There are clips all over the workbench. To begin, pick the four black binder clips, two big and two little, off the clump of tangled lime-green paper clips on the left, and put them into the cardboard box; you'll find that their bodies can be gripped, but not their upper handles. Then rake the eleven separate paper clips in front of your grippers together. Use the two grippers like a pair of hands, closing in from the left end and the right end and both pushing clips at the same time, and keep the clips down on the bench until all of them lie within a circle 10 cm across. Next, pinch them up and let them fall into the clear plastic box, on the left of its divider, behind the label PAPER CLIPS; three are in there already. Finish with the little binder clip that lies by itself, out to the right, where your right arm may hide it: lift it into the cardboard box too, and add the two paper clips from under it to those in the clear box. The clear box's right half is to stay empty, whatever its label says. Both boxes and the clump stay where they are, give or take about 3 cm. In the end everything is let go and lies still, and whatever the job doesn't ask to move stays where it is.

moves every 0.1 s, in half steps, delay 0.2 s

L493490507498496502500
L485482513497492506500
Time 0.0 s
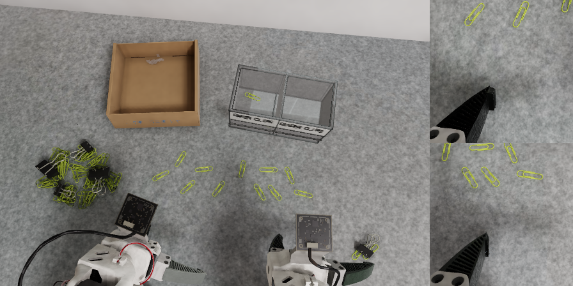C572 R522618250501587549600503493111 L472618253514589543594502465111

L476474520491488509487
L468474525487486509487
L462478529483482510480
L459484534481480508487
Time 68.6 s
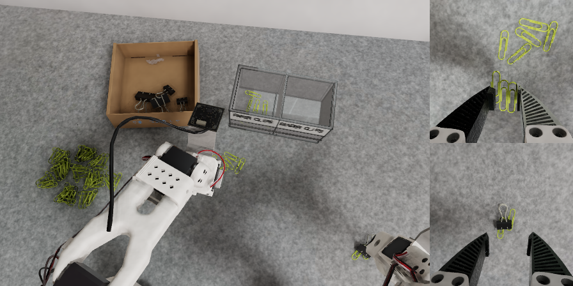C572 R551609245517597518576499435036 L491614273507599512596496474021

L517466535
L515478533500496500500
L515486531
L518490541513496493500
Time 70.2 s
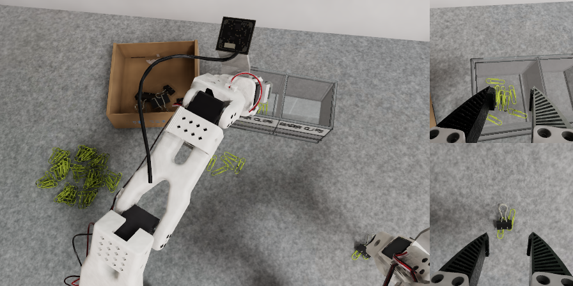C572 R551609245517597518576499435036 L510600306535572560593481469032

L498512498
L498510498
L500508498
hold
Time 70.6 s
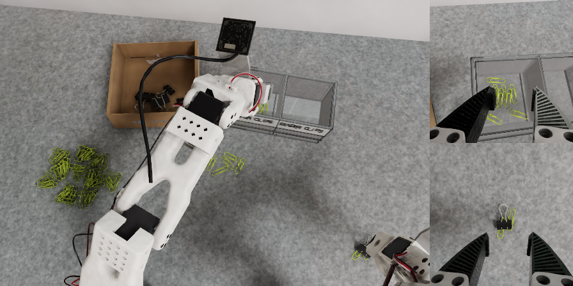C572 R551609245517597518576499435036 L510600306534573559593481469033

hold
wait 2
L491494489495502507500
L484486479491506513500
L478484474489510517507
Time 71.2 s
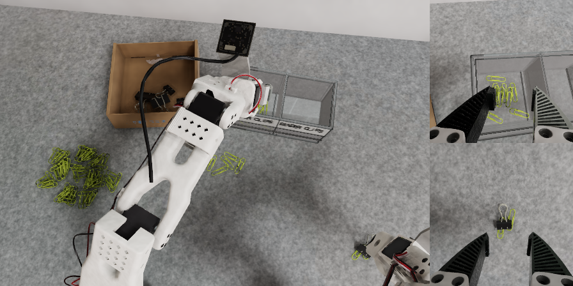C572 R551609245517597518576499435036 L509601306534574558593482469033

L477484472490514519507
L480494474490514519505
L482496478491514517500
L473506464482520524500
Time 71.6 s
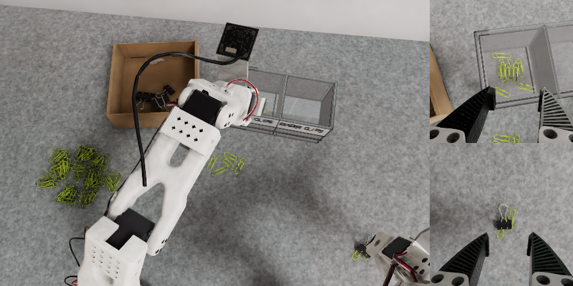C572 R551609245517597518576499435036 L506601300528583548593490464039

L464516451471528533500
L461532447463530535500
L466542451461530532500
L466548451458532530500
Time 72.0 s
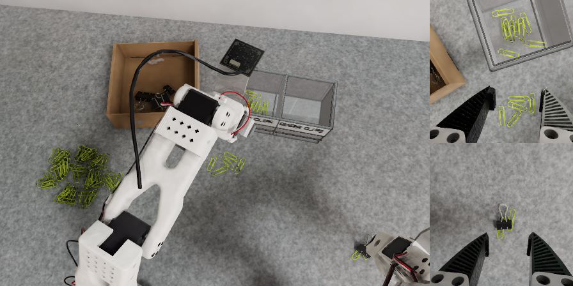C572 R551609245517597518576499435036 L500605291516595527586500449040

L466546451458532526500
L477538468471522517500
L486536483483512510500
L494526497492506503500
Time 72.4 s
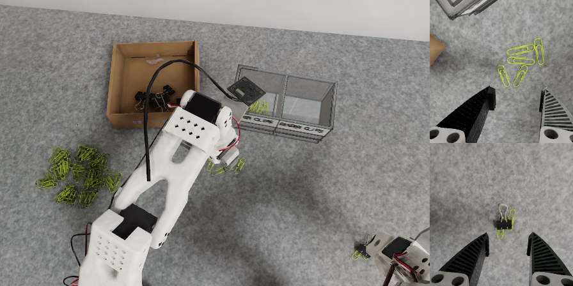C572 R551609245517597518576499435036 L494614280500600498573499432040

L498520502
L501508506
L500500504
L500496504
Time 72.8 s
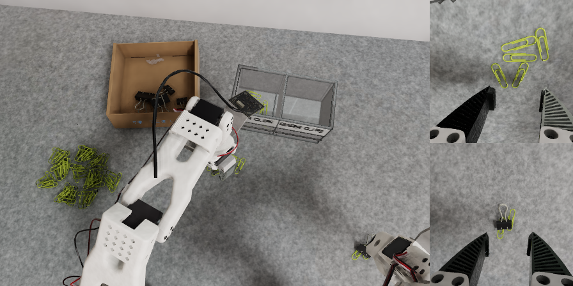C572 R551609245517597518576499435036 L492620279496599491570496429040

L500496504
L498498504
L498498504
L500496504
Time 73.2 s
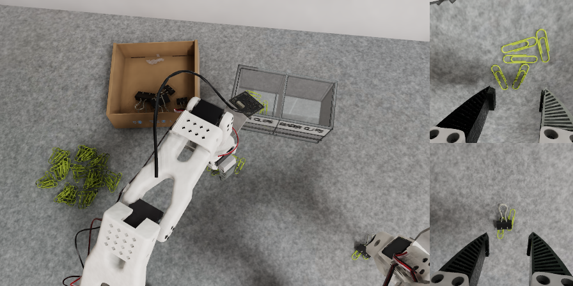C572 R551609245517597518576499435036 L493620279496599491570496429040

hold
hold
hold
L500508500500500500495
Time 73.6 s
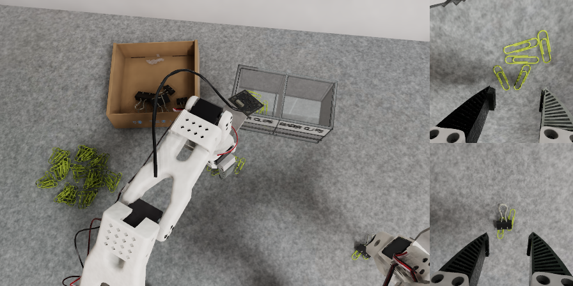C572 R551609245517597518576499435036 L492620279496600492570497429040

L500516498498498502495
L499522494494498503495
L497524492494500503500
L497520494
L498516496
